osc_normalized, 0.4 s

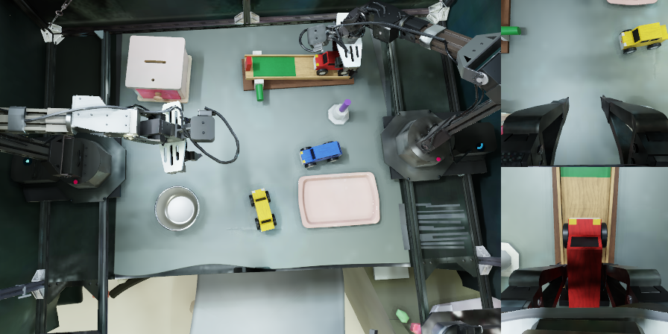R 255 -250 73, 0 12 -99, 100 1 0, 36. L -4 139 193, -1 -43 -90, -100 0 1, 37. Camera -213 25 1029, 18 -1 -98, -6 -100 0

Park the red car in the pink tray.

[-0.001, -0.004, 0.107, 0.000, 0.000, 0.000, 1.00, 0.000, 0.000, 0.000, 0.000, 0.000, 0.000, -0.28]
